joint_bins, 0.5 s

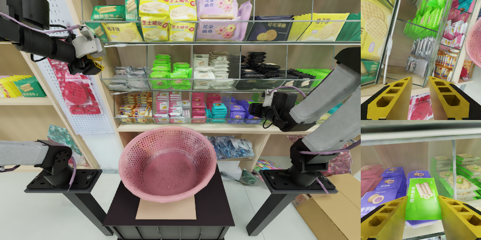R joints 3 80 9 57 10 4, 342 -407 115, 96 -11 -24, -12 -99 -3, 50. L joints -22 46 64 -43 3 62, 244 294 347, 82 -38 -42, -54 -30 -79, 29. Camera -251 -1 428, 83 0 -55, 0 -100 0

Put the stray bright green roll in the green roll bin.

184 75 125 82 183 135 129 128 128 128 128 128 128 77
